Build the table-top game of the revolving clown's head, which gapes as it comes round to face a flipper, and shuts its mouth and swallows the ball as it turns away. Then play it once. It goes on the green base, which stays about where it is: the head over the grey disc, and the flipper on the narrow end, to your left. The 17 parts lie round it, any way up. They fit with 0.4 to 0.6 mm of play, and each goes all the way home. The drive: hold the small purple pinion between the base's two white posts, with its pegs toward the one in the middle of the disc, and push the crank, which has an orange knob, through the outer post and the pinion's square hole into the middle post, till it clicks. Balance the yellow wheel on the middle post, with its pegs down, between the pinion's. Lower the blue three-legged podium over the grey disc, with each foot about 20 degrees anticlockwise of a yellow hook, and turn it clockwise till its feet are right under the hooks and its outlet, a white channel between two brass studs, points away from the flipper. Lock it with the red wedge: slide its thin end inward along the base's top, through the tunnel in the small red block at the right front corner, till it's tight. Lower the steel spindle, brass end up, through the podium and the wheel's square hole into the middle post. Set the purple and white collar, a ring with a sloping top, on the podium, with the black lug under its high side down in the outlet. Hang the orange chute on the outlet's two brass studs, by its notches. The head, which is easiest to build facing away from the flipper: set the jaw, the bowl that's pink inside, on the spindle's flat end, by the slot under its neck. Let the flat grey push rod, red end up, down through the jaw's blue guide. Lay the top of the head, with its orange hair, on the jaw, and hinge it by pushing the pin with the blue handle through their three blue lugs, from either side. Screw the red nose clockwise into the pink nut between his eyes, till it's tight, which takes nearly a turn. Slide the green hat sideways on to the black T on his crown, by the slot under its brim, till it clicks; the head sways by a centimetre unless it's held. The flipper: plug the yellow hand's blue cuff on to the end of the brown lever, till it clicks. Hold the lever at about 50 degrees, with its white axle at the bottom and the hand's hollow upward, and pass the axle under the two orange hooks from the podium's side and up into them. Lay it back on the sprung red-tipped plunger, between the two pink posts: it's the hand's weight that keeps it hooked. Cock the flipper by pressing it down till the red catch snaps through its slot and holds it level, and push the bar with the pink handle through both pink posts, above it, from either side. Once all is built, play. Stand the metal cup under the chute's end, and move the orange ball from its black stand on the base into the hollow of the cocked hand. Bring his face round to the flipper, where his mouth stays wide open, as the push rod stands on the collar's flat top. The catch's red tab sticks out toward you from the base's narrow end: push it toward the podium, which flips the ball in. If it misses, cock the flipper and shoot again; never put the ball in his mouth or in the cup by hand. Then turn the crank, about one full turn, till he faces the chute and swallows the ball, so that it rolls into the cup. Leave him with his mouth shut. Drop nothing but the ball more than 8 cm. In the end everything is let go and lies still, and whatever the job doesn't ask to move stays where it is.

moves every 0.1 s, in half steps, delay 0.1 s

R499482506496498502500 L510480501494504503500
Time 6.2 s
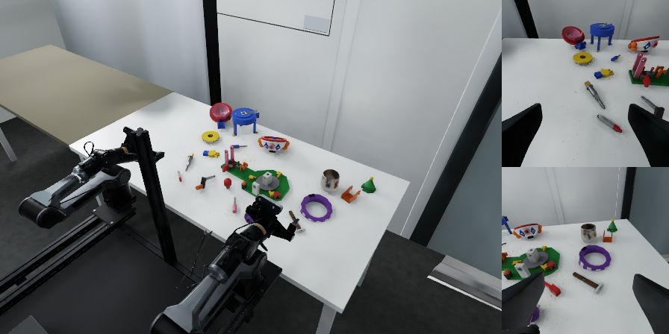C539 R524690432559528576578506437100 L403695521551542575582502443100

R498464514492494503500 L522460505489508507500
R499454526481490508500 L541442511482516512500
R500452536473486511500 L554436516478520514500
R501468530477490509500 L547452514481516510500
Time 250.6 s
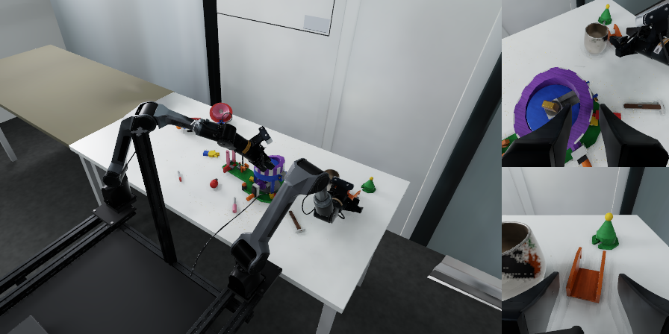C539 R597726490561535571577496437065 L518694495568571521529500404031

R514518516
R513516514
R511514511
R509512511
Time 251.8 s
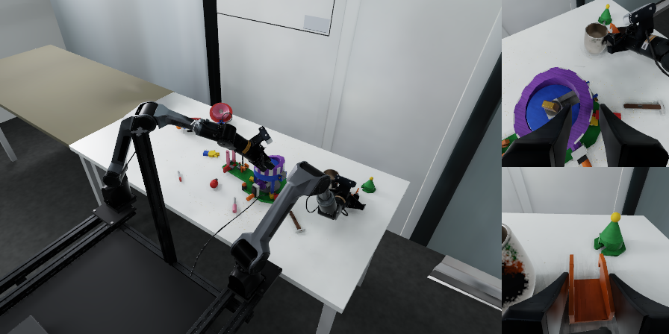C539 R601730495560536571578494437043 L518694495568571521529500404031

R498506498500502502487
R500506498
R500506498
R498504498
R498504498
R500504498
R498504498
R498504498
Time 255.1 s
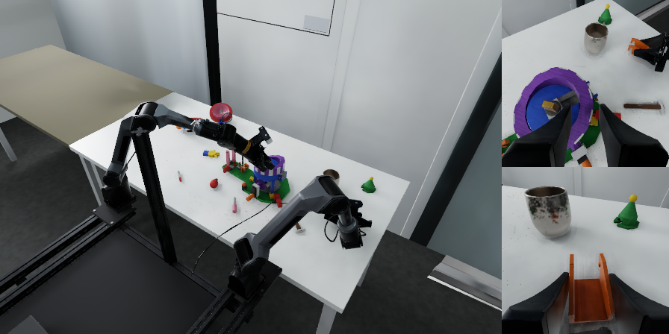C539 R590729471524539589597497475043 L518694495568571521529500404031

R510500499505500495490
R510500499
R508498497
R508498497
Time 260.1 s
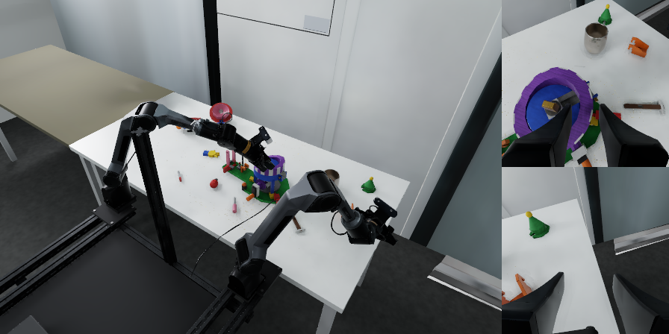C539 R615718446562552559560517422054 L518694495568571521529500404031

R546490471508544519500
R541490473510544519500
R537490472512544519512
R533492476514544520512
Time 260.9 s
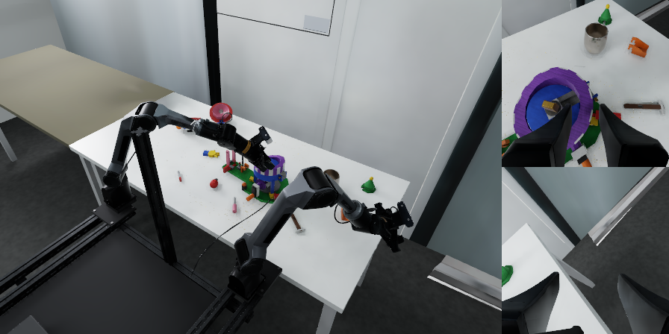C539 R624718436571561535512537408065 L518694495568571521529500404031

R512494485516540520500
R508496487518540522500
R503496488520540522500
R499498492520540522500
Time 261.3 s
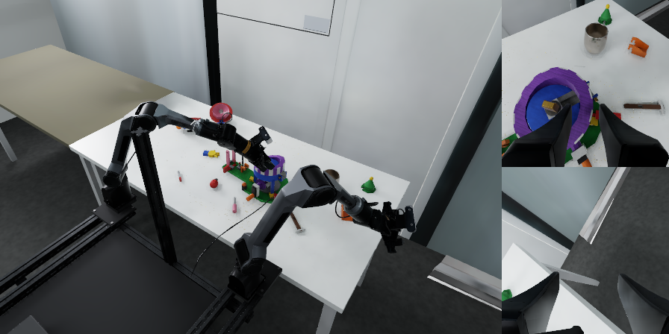C539 R625718433570567525487546412065 L518694495568571521529500404031

R496498496520538522500
R492498499520536522500
R490500501521536525500
R485500504521536527500
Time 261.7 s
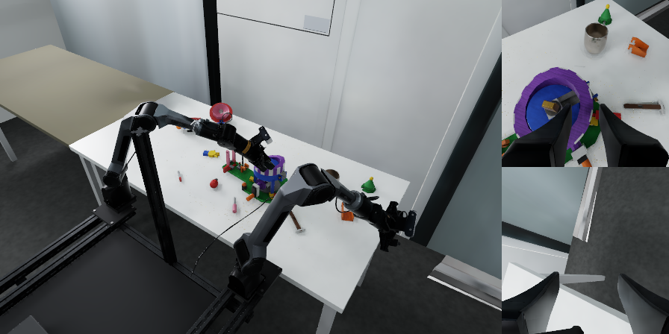C539 R623719432566573517463552423065 L518694495568571521529500404031

R481500510521532527500
R478502514521530527500
R474502517521530527500
R471502521523532527500
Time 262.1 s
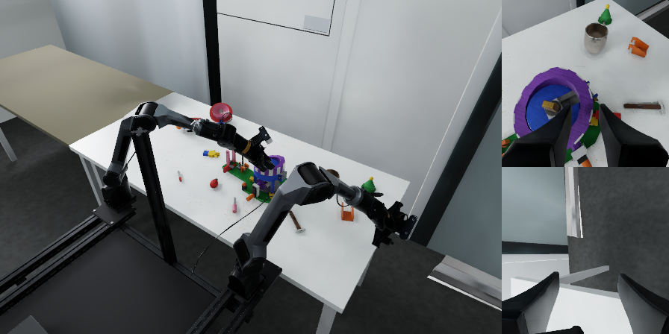C539 R620720433558580515442553439065 L518694495568571521529500404031

R469500525523532529500
R466500528525532529500
R464500534525530529500
R460500536525530531500
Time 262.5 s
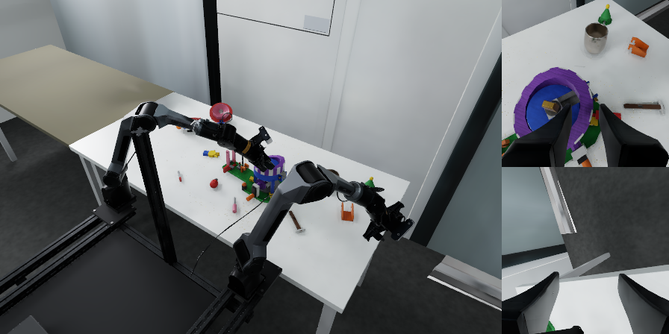C539 R614720437548586516424550458065 L518694495568571521529500404031

R457498541525528531500
R455496543524528533500
R452494547524526533500
R450494551524526535500
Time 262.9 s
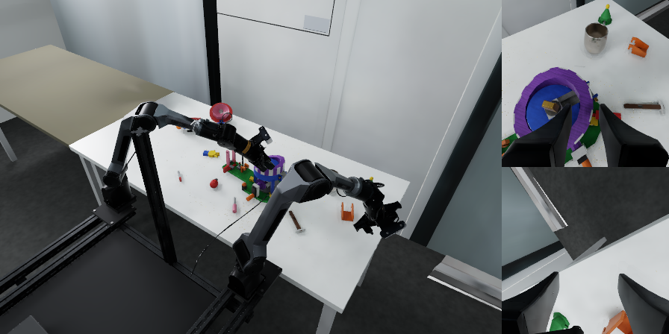C539 R608721442537591520411541478065 L518694495568571521529500404031

R447492554524524535500
R445490558524524537500
R440490562524522537500
R440490562524522539500
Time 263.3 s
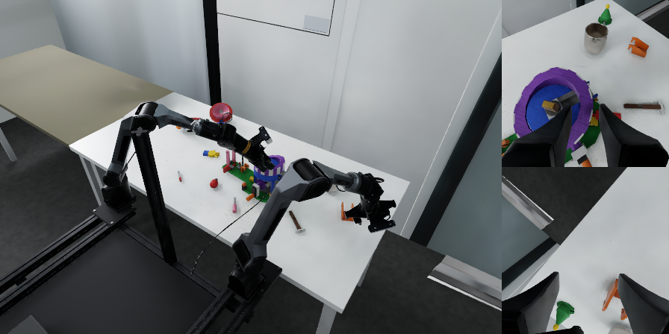C539 R600719450523593528403525496065 L518694495568571521529500404031

R456494545517514528500
R461496542513510526500
R463498542513508524500
R463500542513508524500
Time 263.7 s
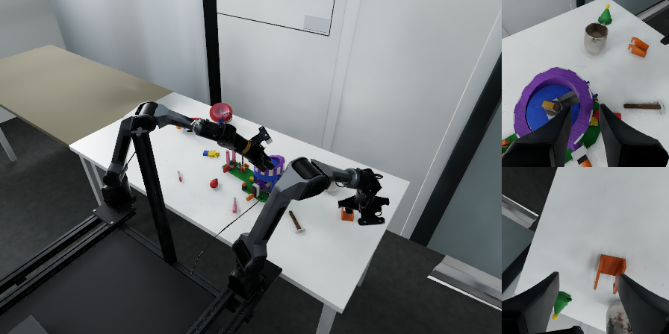C539 R594717457515593534401514506065 L518694495568571521529500404031

R465504538510506521500
R472514531506504517500
R477518525504502515500
R481522522503500512500
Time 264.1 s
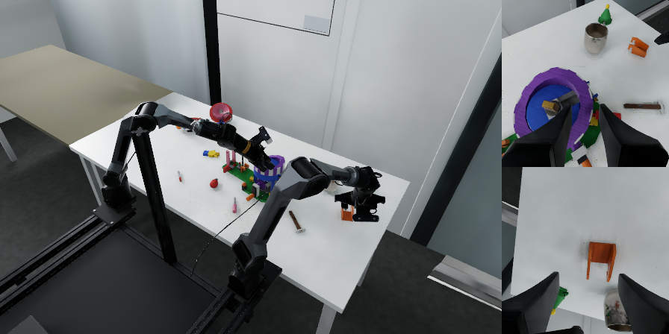C539 R591718461510592538401506510065 L518694495568571521529500404031

R484522520503500510500
R486520520503500510500
R486520520503500510500
R486518518503500508500
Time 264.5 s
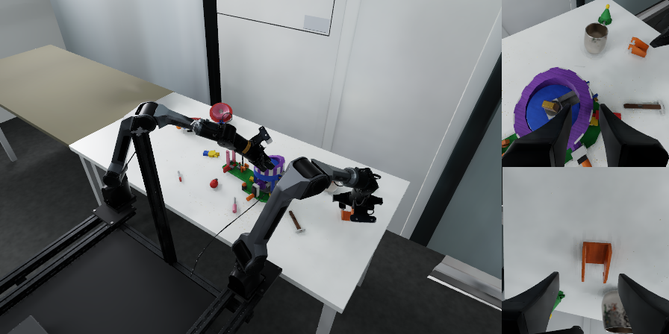C539 R590720463507592539401503511065 L518694495568571521529500404031

R488514515501500508500
R490510513501500506500
R493508511
R493508509
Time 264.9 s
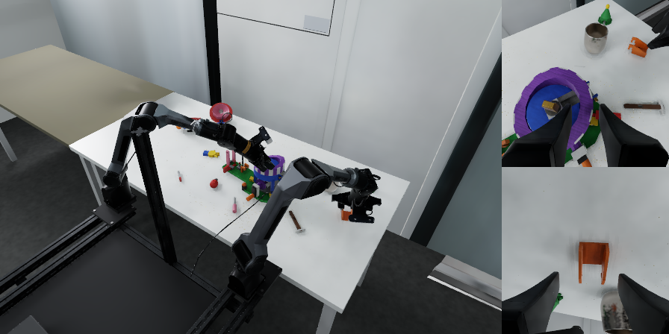C539 R589721464506592539401502512065 L518694495568571521529500404031

R493508509
R493508509
R493506507
R495502505
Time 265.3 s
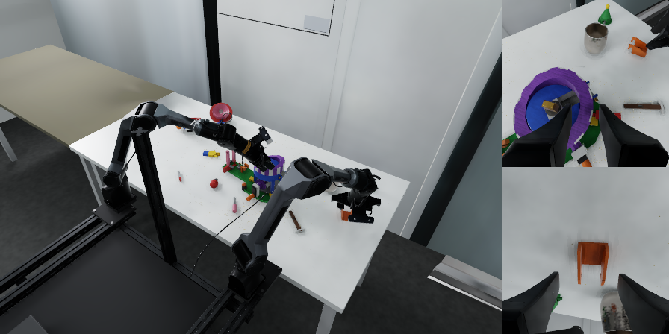C539 R589722465506592539401501512065 L518694495568571521529500404031

hold
hold
hold
hold
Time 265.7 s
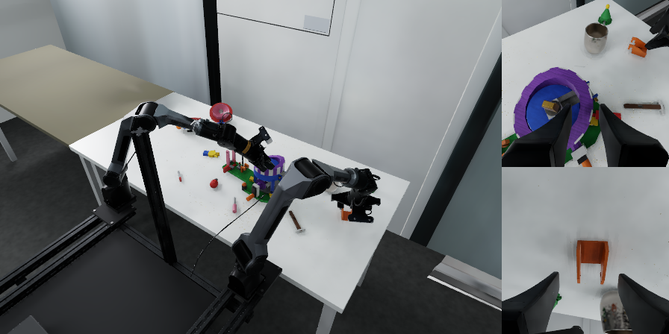C539 R589722465505592540401501512065 L518694495568571521529500404031

hold
hold
R499516508
R498528514
R498532516
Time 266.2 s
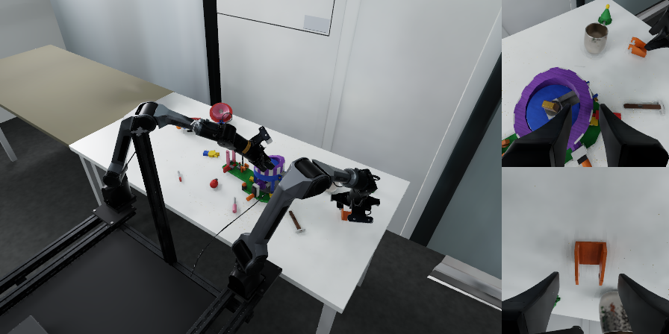C539 R588724466503592539401499511065 L518694495568571521529500404031

R503530512
R505526511
R505522509
R505520507
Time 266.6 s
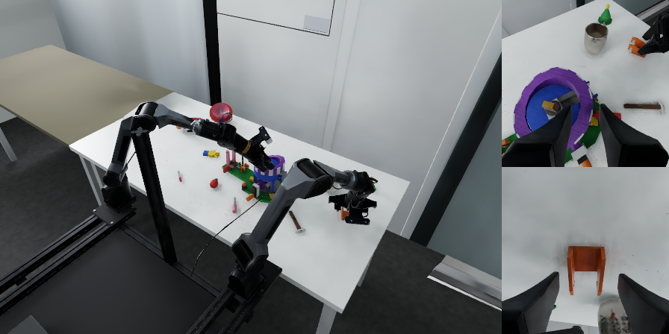C539 R587728468503592539401498512065 L518694495568571521529500404031

R505512505
R505512505
R507512505
R507514507
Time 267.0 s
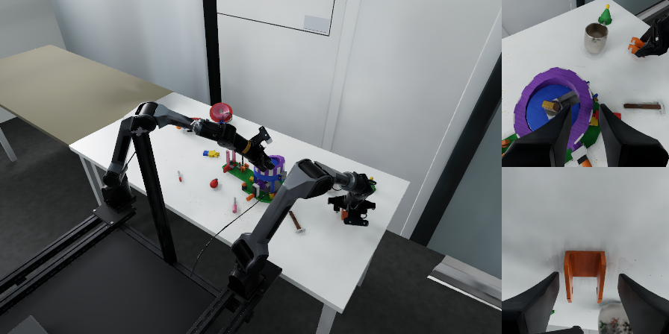C539 R587731469503592539401498512065 L518694495568571521529500404031

R507510505
R507504505500498496463
R508500503500498496463
R508498501500498496479
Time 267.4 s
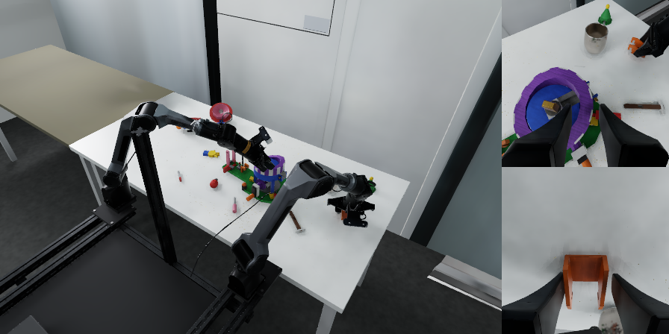C539 R588732469503592539401498512041 L518694495568571521529500404031

R506500501500498496488
R504500500500498496489
R504498500500498498489
hold
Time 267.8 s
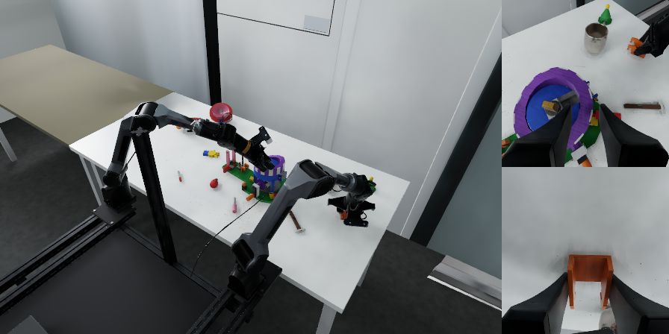C539 R588732469503592539401499512041 L518694495568571521529500404031

hold
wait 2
R496474502
R493446505500496500490
R470426517500480500490
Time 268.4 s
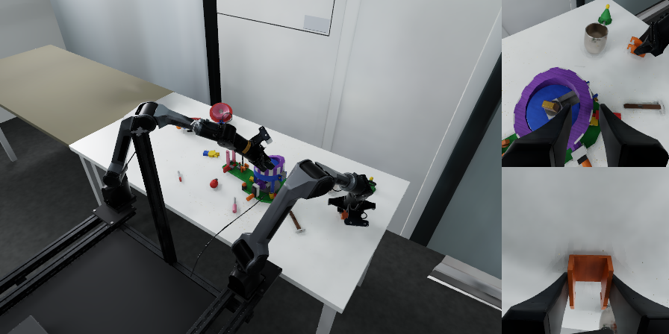C539 R588730470503592540401499511041 L518694495568571521529500404031

R444414528500466498490
R428426532500456498490
R422442531500452498490
R446464518500466500490
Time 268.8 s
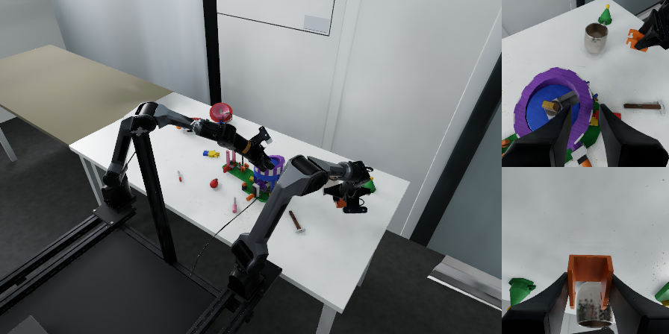C539 R579718476495591541400499490041 L518694495568571521529500404031

R446470516500466500490
R437468519502462500490
R427464522504456498490
R417464525506452499490
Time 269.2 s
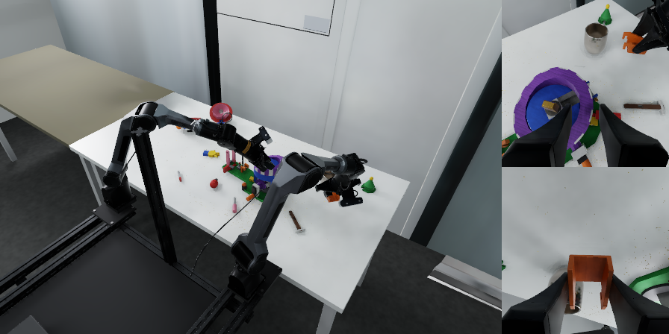C539 R570714479488591540405500469041 L518694495568571521529500404031

R413468522506452501490
R411470518506452501490
R411470518508452501490
R410470516508452501490
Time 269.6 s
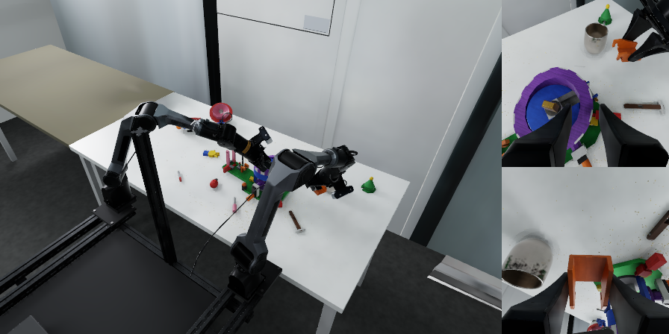C539 R557710483477590538417503445041 L518694495568571521529500404031

R437478509506466503490
R443482507506472503490
R445486508504476502490
R447486508504476502490
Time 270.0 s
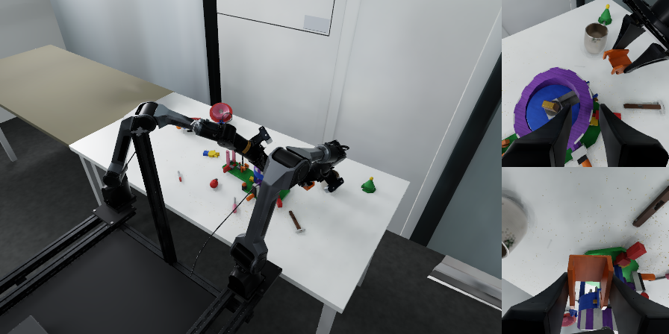C539 R547707486470588537428505431041 L518694495568571521529500404031

R451486506504480502490
R459490505504486502490
R465494506502490502490
R471496505502494500490
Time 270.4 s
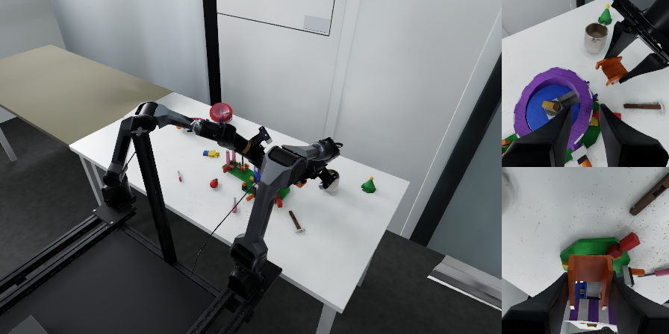C539 R541707488466587535435505424041 L518694495568571521529500404031

R477496505
R479496506502498500490
R481496508502498500490
R483496508
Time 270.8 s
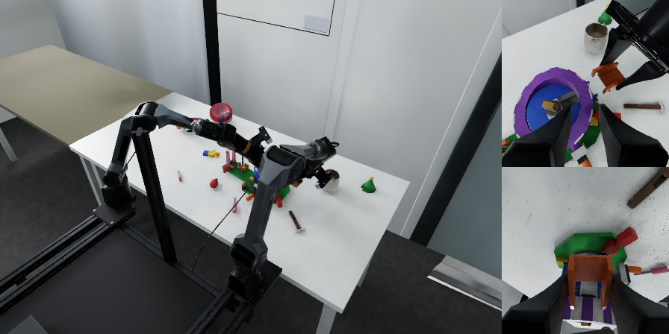C539 R537707489464587534437505422041 L518694495568571521529500404031

R487496505
R492496501
R496496500
R498496498
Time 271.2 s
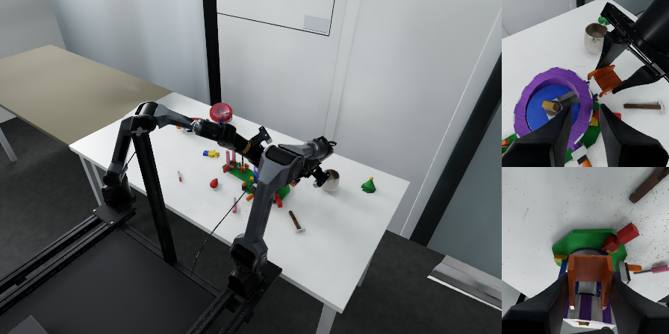C539 R536707489464587534438505422041 L518694495568571521529500404031

R498494498
R498496498
hold
hold
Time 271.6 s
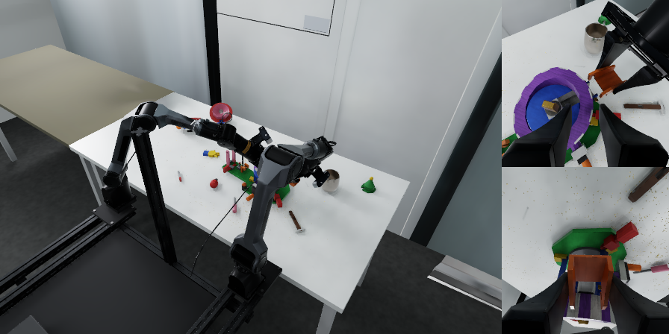C539 R535706489464587534438506422041 L518694495568571521529500404031

hold
hold
R493500509
R486500515498500498490
R484502518
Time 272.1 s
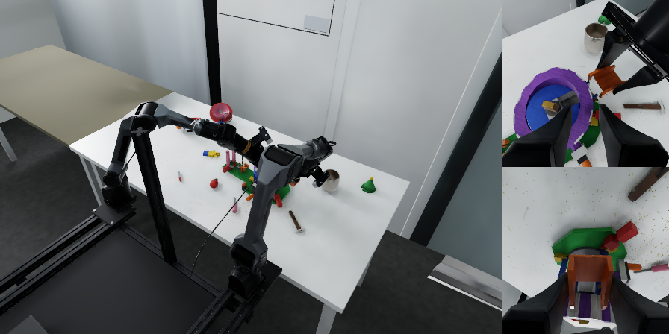C539 R534706490465587534437505422041 L518694495568571521529500404031

R490506513
R501510506
R509510505
R511510507
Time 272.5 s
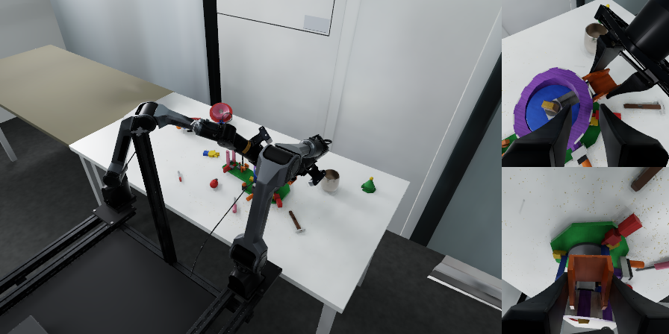C539 R533707492465587535437506422041 L518694495568571521529500404031

R509514505496500502490
R508518503493500505490
R506516501494500503490
R506514501
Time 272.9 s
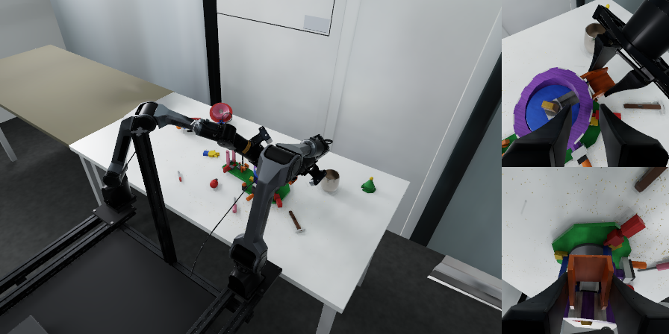C539 R533707492464587534437504422041 L518694495568571521529500404031

R504514500
R504514500
R504514500
R504514498
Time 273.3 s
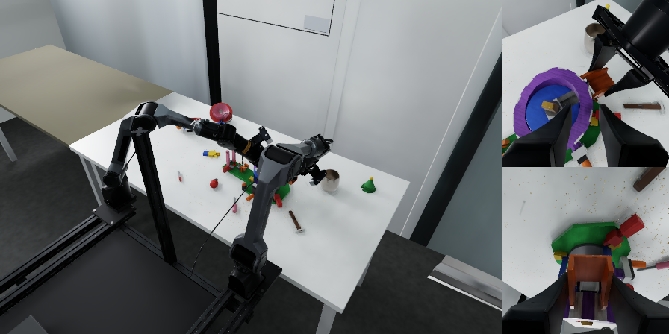C539 R533707492464587533437504422041 L518694495568571521529500404031

R504512498
R504512498
R502510500
R502510500
